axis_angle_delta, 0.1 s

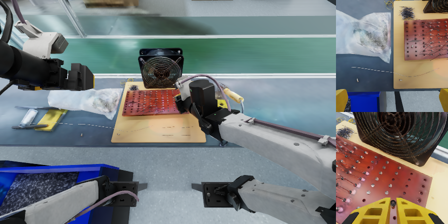R 367 -42 125, 77 37 -52, 48 -87 8, 5. L 277 278 303, 46 -1 -89, 0 -100 1, 94. Camera 45 4 550, 50 1 -87, 1 -100 -1

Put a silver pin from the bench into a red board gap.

right position: -2.8 1.5 -3.3; rotation: 0.90 0.01 0.43 6.1; gripper: 0.0
left position: 0.0 0.0 0.0; rotation: 0.09 -0.98 -0.17 0.1
